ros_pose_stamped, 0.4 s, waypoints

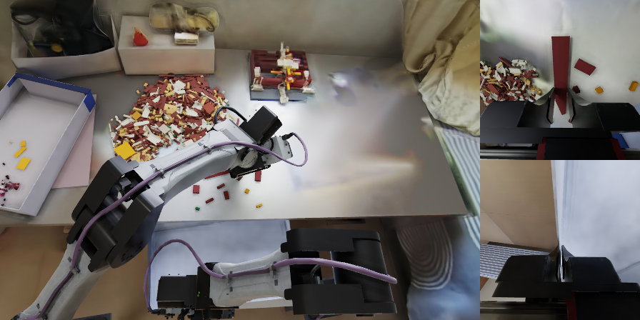R 17 -38 -69, -14 0 -99, 99 -9 -13, 3. L 348 -107 20, 30 -30 -91, -95 -16 -26, 27. Camera 0 28 726, 45 -18 -88, -15 -98 12
right_pose: {position: {x: 0.0172, y: -0.0376, z: -0.0692}, orientation: {x: -0.735, y: -0.675, z: 0.049, w: 0.047}}
right_gripper: {position: 0.0035}
left_pose: {position: {x: 0.3479, y: -0.1070, z: 0.0202}, orientation: {x: 0.729, y: -0.649, z: 0.217, w: 0.016}}
left_gripper: {position: 0.0270}

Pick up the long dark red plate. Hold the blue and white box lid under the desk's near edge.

right_pose: {position: {x: 0.0172, y: -0.0374, z: -0.0692}, orientation: {x: -0.735, y: -0.675, z: 0.049, w: 0.047}}
right_gripper: {position: 0.0000}
left_pose: {position: {x: 0.2936, y: -0.1080, z: 0.0147}, orientation: {x: 0.705, y: -0.681, z: 0.194, w: 0.039}}
left_gripper: {position: 0.0000}
